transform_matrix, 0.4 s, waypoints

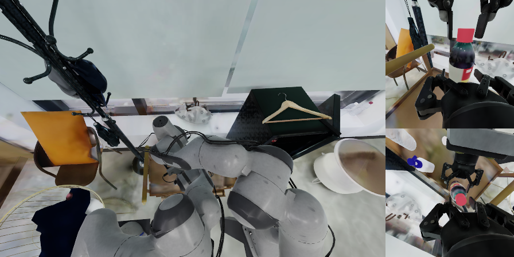R 452 145 882, 1 -1 -100, -64 77 -1, 56. L 452 144 784, 83 49 -27, 50 -86 -1, 88. Camera 98 48 1737, 51 -7 -86, -7 -100 4
right matrix: -0.767 -0.641 0.009 0.452 -0.641 0.767 -0.007 0.145 -0.003 -0.012 -1.000 0.882; gripper: 0.056
left matrix: 0.235 0.503 0.832 0.452 0.131 -0.864 0.486 0.144 0.963 -0.005 -0.269 0.784; gripper: 0.088

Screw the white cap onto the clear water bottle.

right matrix: -0.784 -0.620 0.004 0.448 -0.620 0.784 0.001 0.135 -0.004 -0.002 -1.000 0.926
left matrix: 0.233 0.504 0.832 0.412 0.148 -0.864 0.482 0.121 0.961 0.011 -0.276 0.795; gripper: 0.087
